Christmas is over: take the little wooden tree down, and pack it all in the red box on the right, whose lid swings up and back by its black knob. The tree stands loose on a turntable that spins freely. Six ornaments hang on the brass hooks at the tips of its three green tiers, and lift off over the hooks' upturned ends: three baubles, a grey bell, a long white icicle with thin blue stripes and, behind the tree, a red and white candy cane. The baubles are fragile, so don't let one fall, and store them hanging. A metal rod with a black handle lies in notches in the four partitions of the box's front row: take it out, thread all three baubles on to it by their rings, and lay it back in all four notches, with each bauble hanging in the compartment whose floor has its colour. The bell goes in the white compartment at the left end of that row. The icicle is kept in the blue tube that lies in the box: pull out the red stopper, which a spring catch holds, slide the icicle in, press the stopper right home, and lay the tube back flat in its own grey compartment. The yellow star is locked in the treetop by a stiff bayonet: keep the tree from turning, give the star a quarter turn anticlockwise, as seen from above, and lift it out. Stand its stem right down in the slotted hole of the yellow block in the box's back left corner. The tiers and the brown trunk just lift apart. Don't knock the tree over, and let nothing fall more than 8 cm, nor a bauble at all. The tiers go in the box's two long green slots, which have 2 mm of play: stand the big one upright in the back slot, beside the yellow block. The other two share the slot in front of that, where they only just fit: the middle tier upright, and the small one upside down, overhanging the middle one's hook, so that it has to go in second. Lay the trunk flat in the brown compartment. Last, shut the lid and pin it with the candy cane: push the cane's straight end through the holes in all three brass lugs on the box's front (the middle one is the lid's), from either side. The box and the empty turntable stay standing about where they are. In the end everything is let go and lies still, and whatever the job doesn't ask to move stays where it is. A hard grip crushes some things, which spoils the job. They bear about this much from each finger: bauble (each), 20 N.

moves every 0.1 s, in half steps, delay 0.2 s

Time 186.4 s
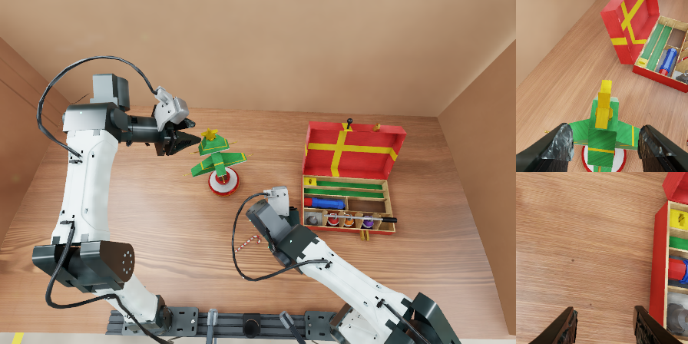C563 R505682314504573568599487508040 L458631347579553530536500407037

R370436507538496508506
R381432517545492510510
R389428526549488511507
R434438534553488511500
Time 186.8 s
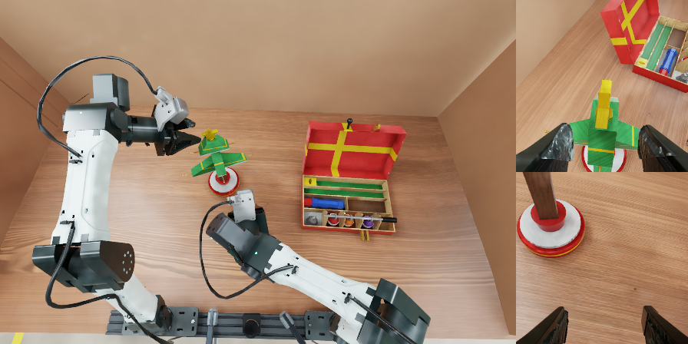C563 R481674315493559581599492513052 L458631347579553530536500407037

R466450536555486509500
R502478530552484501500
R517504527546484492500
R521516527537486486500
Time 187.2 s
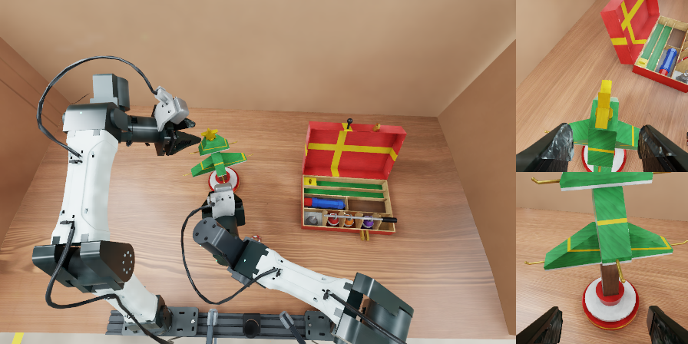C563 R468661321477525594597509522055 L458631347579553530536500407037

R515524523527486483500
R507524512515488481500
R500520502505490484500
R498516498501494490500
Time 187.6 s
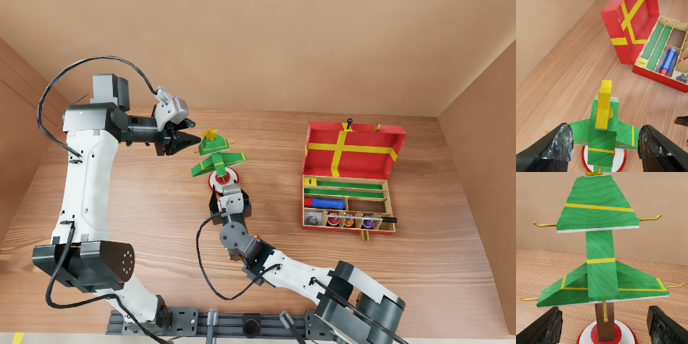C563 R472661326473506596596505527055 L458631347579553530536500407037

R500512498500496494500
R502514498
R504514498
R504510500
